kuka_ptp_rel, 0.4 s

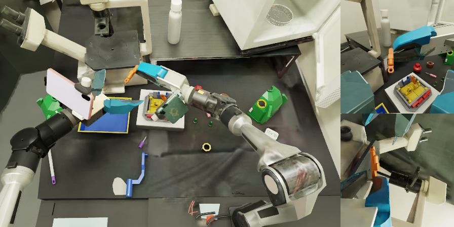R joints 16 95 -58 -63 -46 79, 464 20 251, 59 80 -9, -19 25 95, 15. L joints 3 75 -52 89 -46 63, 406 74 259, 66 -73 -18, -74 -67 0, 33. Camera -2 10 846, 45 -10 -89, -12 -99 5

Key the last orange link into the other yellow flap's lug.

R: PTP_REL {A1 -0.05, A2 0.16, A3 0.15, A4 0.55, A5 -0.19, A6 -0.02}
R: GRIP(8.8)
L: PTP_REL {A1 0.06, A2 0.03, A3 -0.03, A4 0.01, A5 -0.06, A6 0.02}
L: GRIP(33.4)
